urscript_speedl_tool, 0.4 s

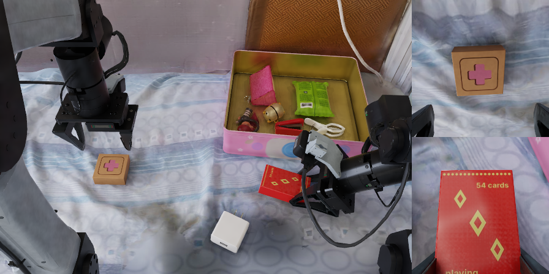R 170 524 352, -67 71 21, 32 1 95, 54. L -179 458 406, 0 100 -2, 100 0 -2, 81. Camera 548, 0 74 67, 100 0 0

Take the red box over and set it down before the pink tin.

speedl(in_tool([0.001, -0.002, 0.000, 0.00, 0.01, 0.01]), a=5) # right
rq_move(81) # right
speedl(in_tool([0.002, -0.003, 0.034, 0.00, -0.02, -0.03]), a=5) # left
rq_move(46) # left
